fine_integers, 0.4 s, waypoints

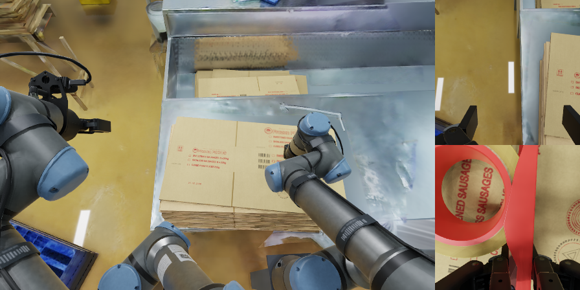R 377 -289 192, -1 0 -100, -100 -9 1, 20. L 373 326 518, 47 1 -88, 1 -100 0, 87. Camera 10 2 1047, 49 -2 -87, -4 -100 0
37703,-28924,19247,23210,-21145,-90,2038,37267,32605,51834,-30411,-86,-7633,8737

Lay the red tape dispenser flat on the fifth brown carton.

37476,-28617,18805,23216,-21150,-62,0,37268,32606,51835,-30411,-87,-7633,8746
